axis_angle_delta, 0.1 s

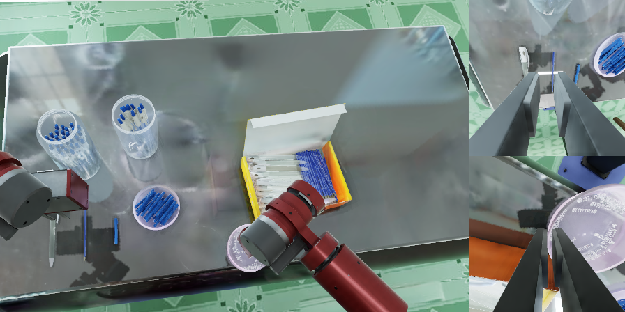R 434 -179 29, 0 1 -100, -43 91 1, 4. L 500 215 103, 0 -11 -99, 0 -99 11, 14. Camera 284 1 883, 35 -14 -92, -11 -99 11

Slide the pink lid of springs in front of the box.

right position: 0.0 -0.2 0.6; rotation: 0.61 -0.51 -0.60 0.1; gripper: 0.3
left position: 0.0 0.0 0.0; rotation: -0.10 -0.41 -0.91 0.1; gripper: 1.4
